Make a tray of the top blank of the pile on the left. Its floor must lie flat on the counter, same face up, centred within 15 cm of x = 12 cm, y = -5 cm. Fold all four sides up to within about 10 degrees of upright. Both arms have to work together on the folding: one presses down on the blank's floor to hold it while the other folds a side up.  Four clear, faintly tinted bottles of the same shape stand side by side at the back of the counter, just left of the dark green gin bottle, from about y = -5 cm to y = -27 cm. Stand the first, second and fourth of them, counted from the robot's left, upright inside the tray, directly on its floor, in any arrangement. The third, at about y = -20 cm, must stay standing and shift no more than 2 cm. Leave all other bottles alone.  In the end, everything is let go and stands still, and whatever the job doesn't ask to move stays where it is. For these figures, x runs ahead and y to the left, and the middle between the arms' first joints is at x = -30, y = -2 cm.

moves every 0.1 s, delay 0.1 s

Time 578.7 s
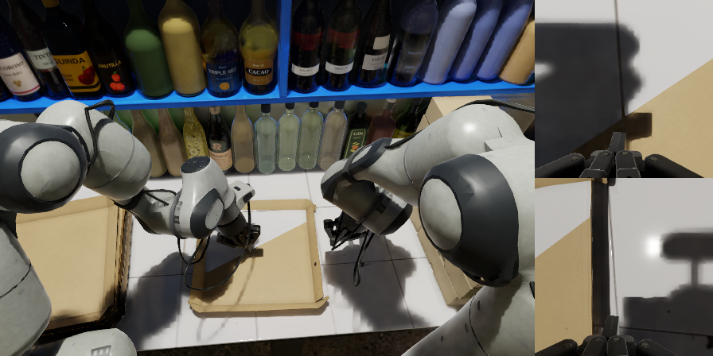C551 R545726373469595503595531502000e565573297 L488736373531595494595470502000e418586321

L500505499
L499509497
L497512497
L496513497
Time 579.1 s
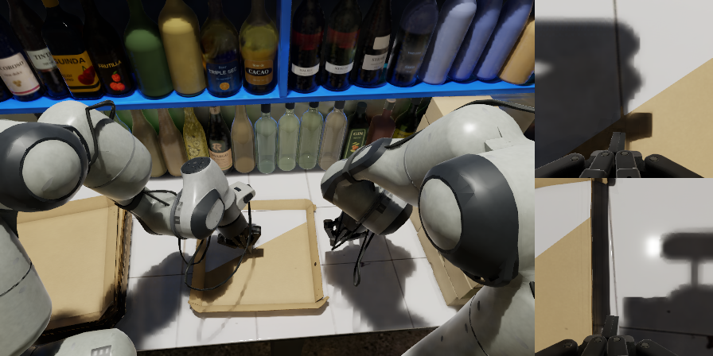C551 R545726373469595503595531502000e565573297 L488737372531595492595469503000e418587322

L496513497
L496512497
L495511497503501500500
L494510496503501500500
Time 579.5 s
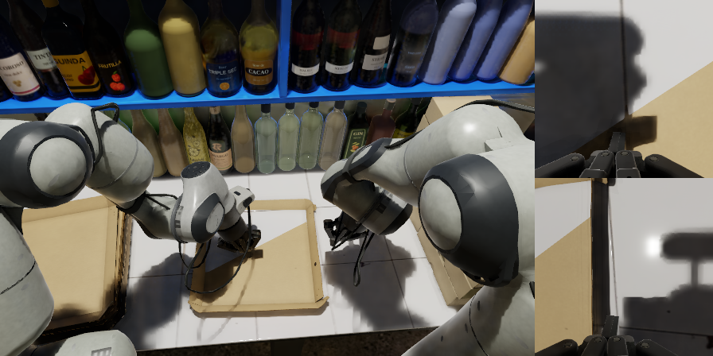C551 R545726373469595503595531502000e565573297 L488740371531595492595469504000e418588324

L493510496503501500500
L493512495
L493513494
L493513494
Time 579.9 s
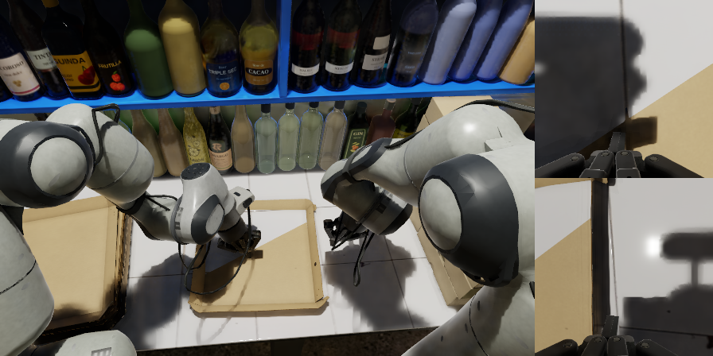C551 R545726373469595502595531502000e565573297 L488740371531595492595469503000e418589324

L493513494
L493512494
L493512494
L493512494
L493512494
L493512494
L493512494
L493512494
L493512494
L493512494
L493512495
R498511501 L493512495
R497522500 L493512495
